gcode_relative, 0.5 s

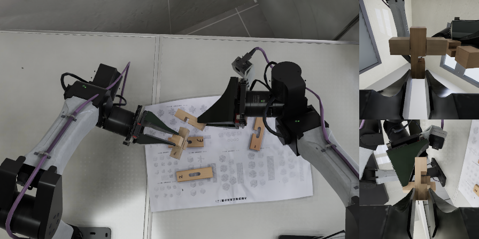R 295 -7 177, 4 97 -25, -7 -24 -97, 19. L 246 65 195, -29 -94 -20, 96 -29 0, 19. Camera 146 42 1028, 17 1 -99, 4 -100 0

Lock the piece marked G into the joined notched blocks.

T1 G91 G1 X-3.9 Y2.5 Z1.2 A0.4 B0.4 C0.0 S0.0
T2 G91 G1 X0.0 Y0.0 Z0.0 A0.0 B0.0 C0.0 S0.0
